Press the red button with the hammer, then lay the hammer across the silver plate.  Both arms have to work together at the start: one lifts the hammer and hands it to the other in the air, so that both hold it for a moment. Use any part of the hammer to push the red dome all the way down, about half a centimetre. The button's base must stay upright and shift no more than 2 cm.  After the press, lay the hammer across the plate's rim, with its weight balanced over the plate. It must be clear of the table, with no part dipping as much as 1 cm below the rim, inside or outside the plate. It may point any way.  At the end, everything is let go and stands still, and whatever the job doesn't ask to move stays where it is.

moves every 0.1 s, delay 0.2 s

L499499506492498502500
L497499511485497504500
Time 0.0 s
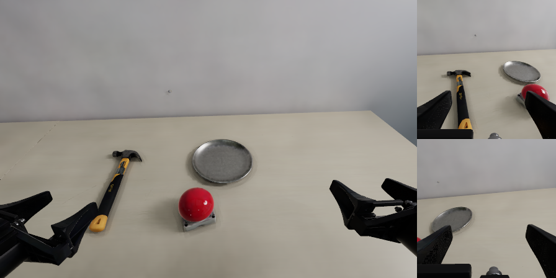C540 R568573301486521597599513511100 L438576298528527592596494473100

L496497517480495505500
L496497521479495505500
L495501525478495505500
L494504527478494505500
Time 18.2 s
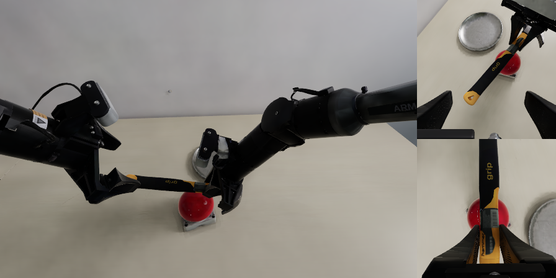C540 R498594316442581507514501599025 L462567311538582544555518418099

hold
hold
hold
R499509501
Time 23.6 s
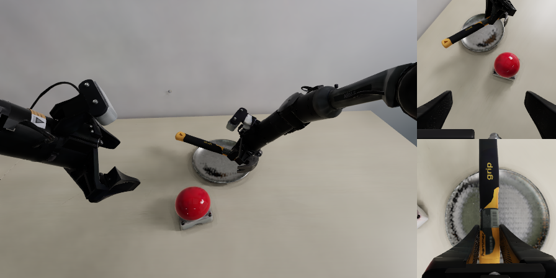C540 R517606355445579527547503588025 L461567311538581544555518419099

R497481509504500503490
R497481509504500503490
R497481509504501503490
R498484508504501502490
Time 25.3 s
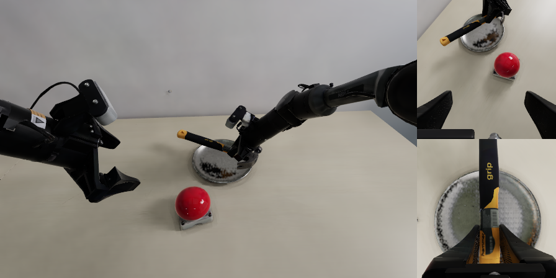C540 R518608359447581527547501588025 L461567311538581544555518419099

R500516500
R500514499
R500514498
R500516497
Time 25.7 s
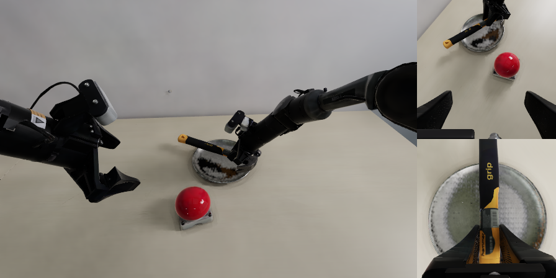C540 R518611360448581527547501588025 L461567311538581544555518419099

R500517496
R500516496
R500513496
R500511496
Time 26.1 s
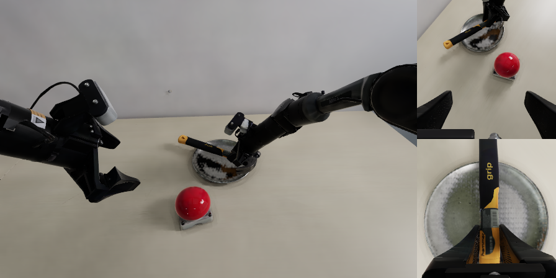C540 R518613360448581528548500588025 L461567311538581544555518419099

R500510496
R500510496
R500510496
R500508496
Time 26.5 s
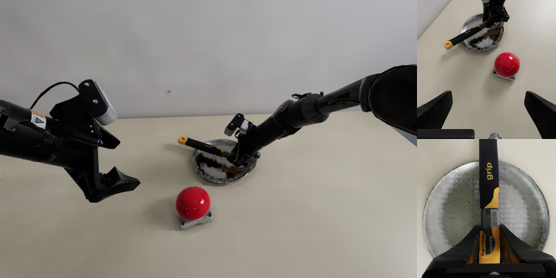C540 R517613360448581528548500588025 L461567311538581544555518419099

R501505497
R501505497
R501505497
R501504497
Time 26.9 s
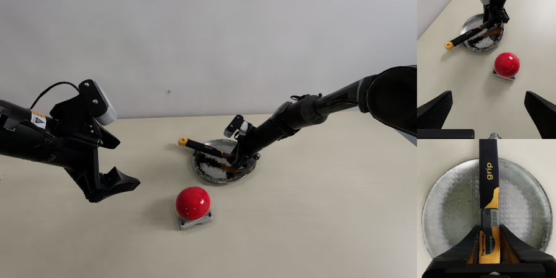C540 R517614360448581528548501588025 L461567311538581544555518419099

R501504498
R501504498
R501503498
R501503498
R501503498
R501503498
R501503498
R501502498
R501502498
R501502499
R500502499
R500502499
R500502499
R500502499
hold
R500501499500500500530
R500501499500500500530
R500501499500500500524
R499497503501500501505
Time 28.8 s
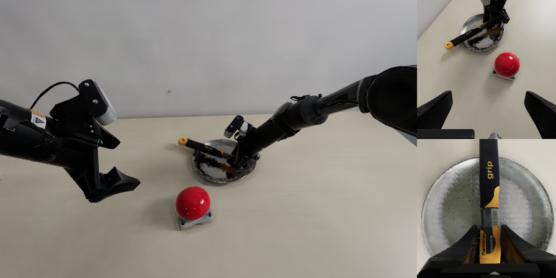C540 R518616358449582527548501588049 L461567311538581544555518419099

R499495505
R499495504
R499495504
R500478504
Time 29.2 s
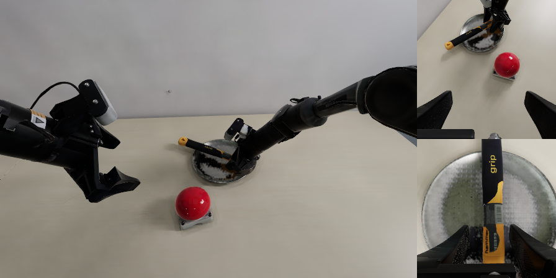C540 R518616358449582526548501588054 L461567311538581544555518419099

R502461503
R506449499501501501515
R510446494500500500515
R517450490499501500537
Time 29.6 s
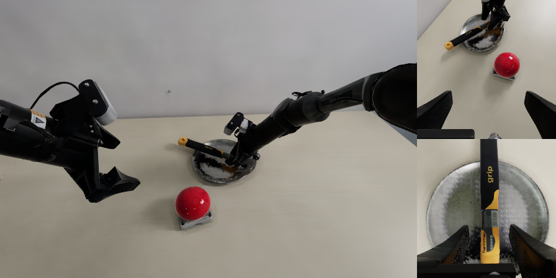C540 R518607359449581528547499588061 L461567311538581544555518419099

R521453487499501500531
R517470490499501500517
R510485494
R505496497
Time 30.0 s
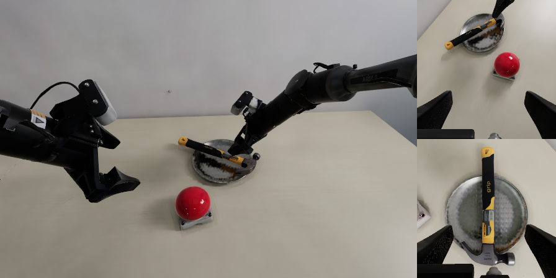C540 R522592357448581529547499588098 L461567311538581544555518419099

R503498498
R503498499
R503498499
R502498500
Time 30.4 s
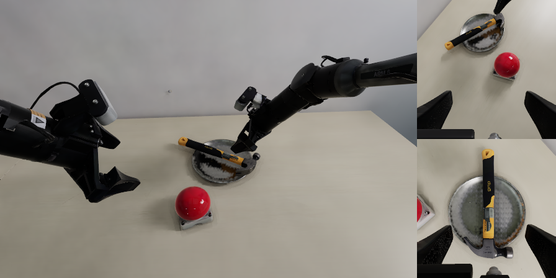C540 R523591356449581528548500588098 L461567311538581544555518419099

hold
hold
hold
hold
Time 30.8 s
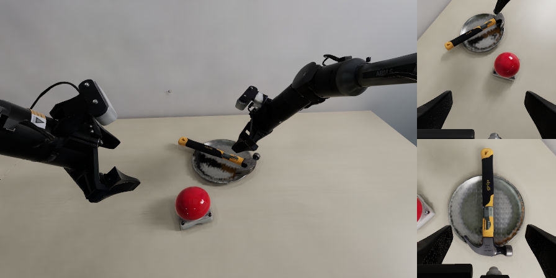C540 R524591356449581528548500588098 L461567311538581544555518419099

hold
hold
hold
hold
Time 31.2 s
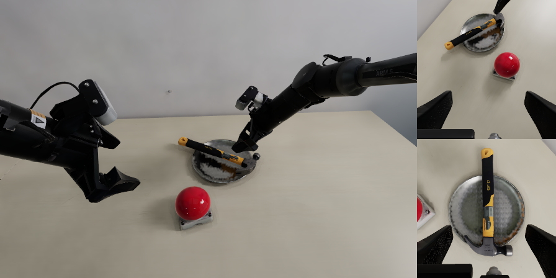C540 R524591356449581528548500588098 L461567311538581544555518419099

hold
hold
hold
hold
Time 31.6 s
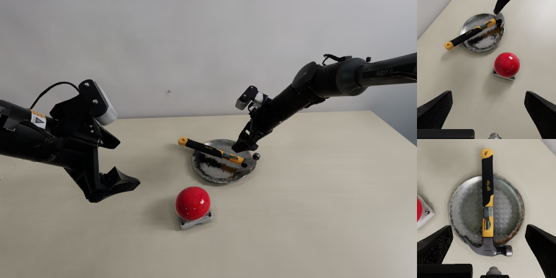C540 R524591356449581528548500588098 L461567311538581544555518419099

hold
hold
hold
hold
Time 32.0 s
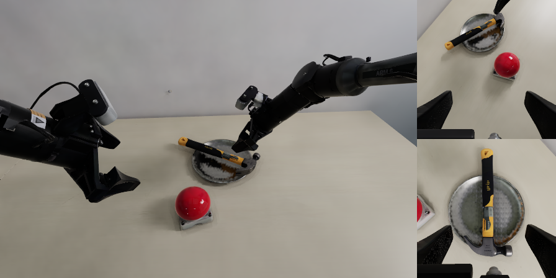C540 R524591356449581528548500588098 L461567311538581544555518419099

done
